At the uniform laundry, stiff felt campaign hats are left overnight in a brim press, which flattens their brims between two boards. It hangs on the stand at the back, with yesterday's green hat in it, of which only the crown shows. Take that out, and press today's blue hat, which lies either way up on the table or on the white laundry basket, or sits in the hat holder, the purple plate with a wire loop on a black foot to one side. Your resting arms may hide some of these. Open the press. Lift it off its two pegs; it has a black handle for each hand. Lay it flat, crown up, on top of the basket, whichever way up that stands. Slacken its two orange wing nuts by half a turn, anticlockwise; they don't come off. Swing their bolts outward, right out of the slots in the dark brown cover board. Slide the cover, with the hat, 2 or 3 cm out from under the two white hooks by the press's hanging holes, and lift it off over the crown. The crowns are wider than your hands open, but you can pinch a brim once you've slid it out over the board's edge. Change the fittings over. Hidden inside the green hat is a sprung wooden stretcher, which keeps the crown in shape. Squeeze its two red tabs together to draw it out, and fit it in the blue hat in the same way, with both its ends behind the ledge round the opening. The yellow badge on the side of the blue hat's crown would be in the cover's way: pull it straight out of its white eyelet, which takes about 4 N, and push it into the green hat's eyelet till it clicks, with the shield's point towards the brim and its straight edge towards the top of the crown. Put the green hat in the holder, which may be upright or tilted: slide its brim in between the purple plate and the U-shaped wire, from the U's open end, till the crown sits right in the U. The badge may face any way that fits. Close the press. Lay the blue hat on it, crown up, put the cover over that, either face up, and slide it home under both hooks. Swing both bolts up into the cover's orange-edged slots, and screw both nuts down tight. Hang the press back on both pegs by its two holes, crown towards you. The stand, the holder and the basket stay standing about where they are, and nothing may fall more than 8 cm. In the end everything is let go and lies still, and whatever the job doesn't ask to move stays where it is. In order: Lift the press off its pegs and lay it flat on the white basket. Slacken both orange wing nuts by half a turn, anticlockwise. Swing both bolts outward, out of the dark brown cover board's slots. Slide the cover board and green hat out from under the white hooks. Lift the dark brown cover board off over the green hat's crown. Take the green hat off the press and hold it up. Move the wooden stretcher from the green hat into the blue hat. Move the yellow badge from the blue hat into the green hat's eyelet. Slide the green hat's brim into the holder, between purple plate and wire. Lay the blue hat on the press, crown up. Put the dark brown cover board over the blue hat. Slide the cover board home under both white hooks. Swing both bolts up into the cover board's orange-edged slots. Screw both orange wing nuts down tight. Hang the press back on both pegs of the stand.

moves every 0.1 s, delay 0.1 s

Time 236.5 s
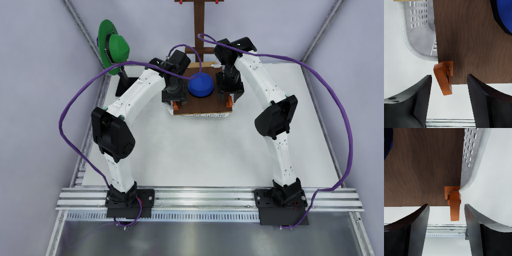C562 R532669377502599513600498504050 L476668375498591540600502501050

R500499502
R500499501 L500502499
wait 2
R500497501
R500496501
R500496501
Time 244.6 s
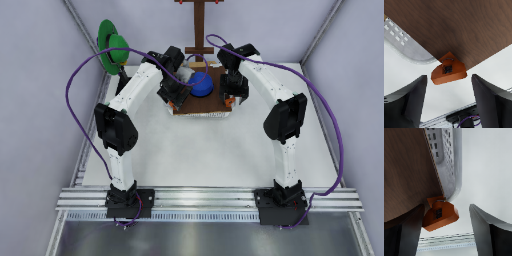C562 R537673378507598520600494495064 L473669373513597520584500446063

R484479499511420508500 L502502503498425501500
R482480501510420510500 L503508504496425500500
R482481502510421512500 L503512502495425499500
R482480501510421514500 L502512503496425497500
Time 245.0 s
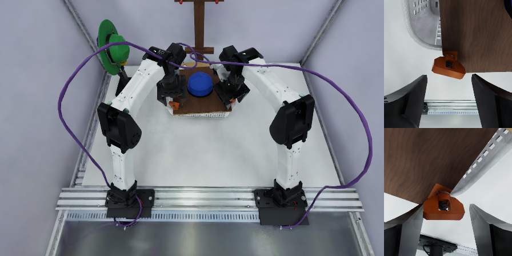C562 R536673375490598517579498561064 L474667374498597522599500512063

R485481498509422515500 L500510503497425495500
R487479496509425515500 L499508502499428494500
R487479494508428515500 L497508504500430495500
R485479499508444514500 L496508503500445497500
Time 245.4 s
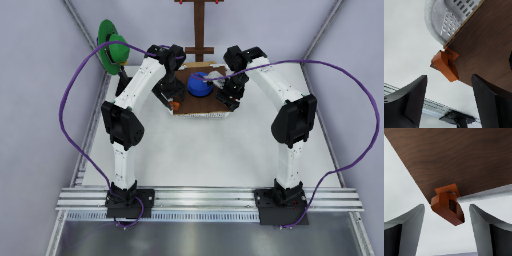C562 R536673375474596504522502598064 L475667373491599514570496571063

R484481504507458513500 L496508500499460499500
R485489503504474511500 L497507498498476500500
R486494501502484509500 L497505499499486501500
R487494499501491508500 L497504499499493501500
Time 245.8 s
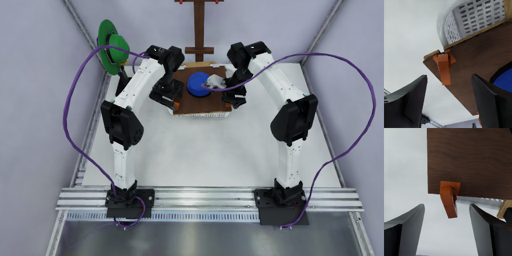C562 R535670376468595496484498599064 L475668374489599510538495592063

R486492500501495508500 L497505499499496501500
R486491500501497508500 L497505499
R486492501501498508500 L497505499
R487492502501498508500 L498504499
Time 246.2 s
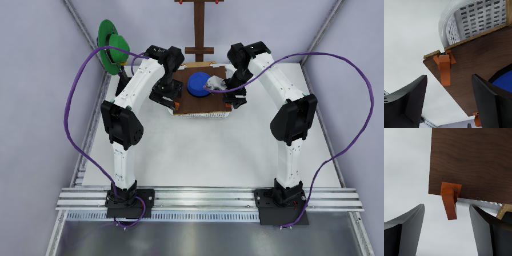C562 R535670375467594495479498598064 L474669374488599510534495594063

R490494501501499506500 L499502500
R493496500501499504500
R497499500
hold
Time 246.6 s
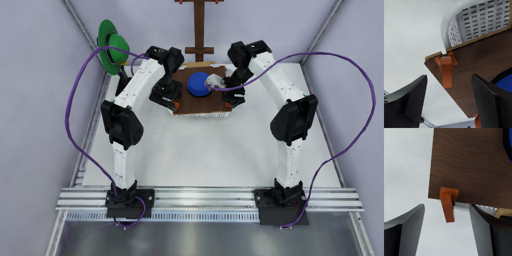C562 R532668375462592495478497597064 L474669374488599509533496594063

hold
R501500501501501499460 L499501500500500501460
R501500501501501499460 L499501500500500501460
R501500501500501499460 L499501500500500501460
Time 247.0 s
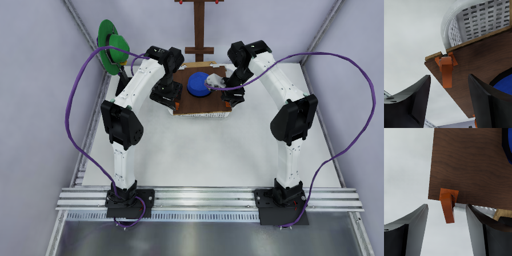C562 R532668375461592495478496597040 L474669374488599509533496594039

R502500500500501499482 L500500500500500501482
R502500500500501499487 L500500500500500500487
hold
hold
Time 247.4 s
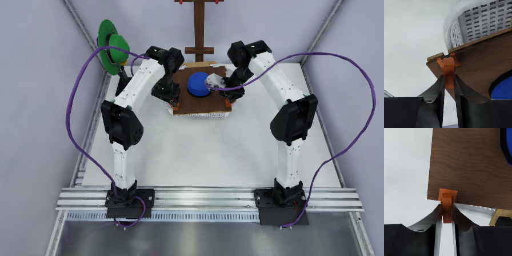C562 R532668376461592495478496597012 L473669374487599508533497594012

hold
R502500499500500499505 L501500501500500500504
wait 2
R501500501500502499500 L501500501501503500500
R501500502500504499500 L502500501501505500500
R499500505499519500500 L502500501500521500500
R498499508499533501500 L502501499499536501500
R499499510499550502500 L502501500497556502500
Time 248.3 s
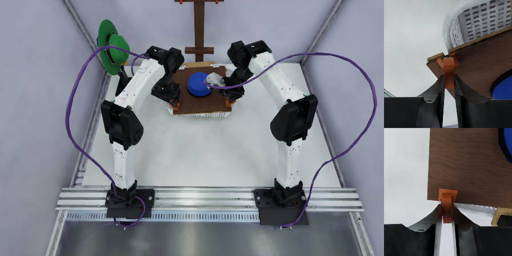C562 R532668376461592497485497599012 L474669374487599509539497592012

R500499512499561502500 L502501500495569503500
R502499512499567502500 L503501502495576503500
R502499510500570502500 L504502503495579503500
R504500507500571501500 L506502504497577502500
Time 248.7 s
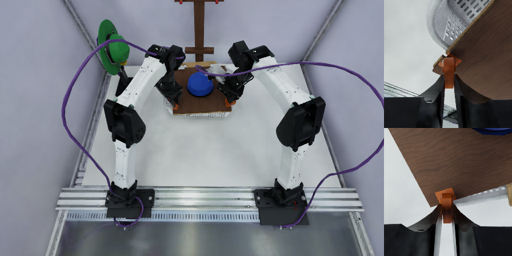C562 R532668378463591515537500593012 L473669374490599512582501557012

R506500505501572501500 L507502504498576501500
R507500503501572500500 L508502502498562500500
R508501500501572500500 L509502502499550499500
R508501498501569500500 L509502502499531498500
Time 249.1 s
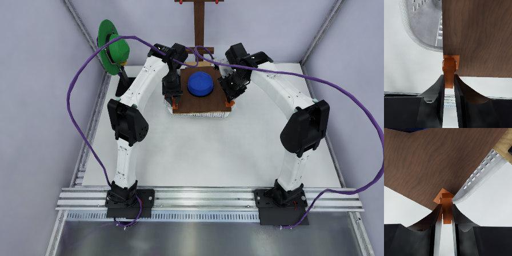C562 R533669379480592534586500551012 L473670374496599513600504500012

R508501496501566500500 L509501501499518498500
R505501496501551500500 L509501501499510498500
R503501497500537499500 L509501501500507497500
R501500499500522498500 L509501501500506497500
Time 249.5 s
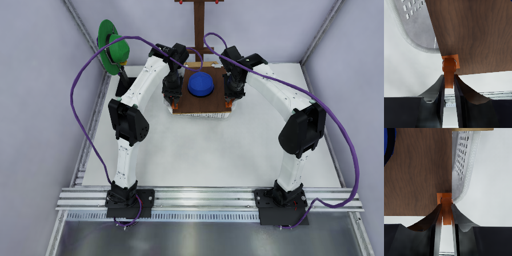C562 R534669378499591541600500501012 L473670374498599513599504484012

R500500500500513498500 L509502501500505497500
R500500500500507497500 L509501501500505497500
R500500500500503497500 L509501501500504497500
R499500500500501497500 L508501502500503498500
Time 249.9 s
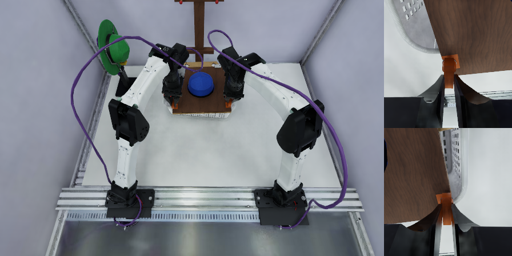C562 R534669378507591540598501482012 L473670374498599513598504481012

L508501502500502498500
L507501502
L506501501
L505501501
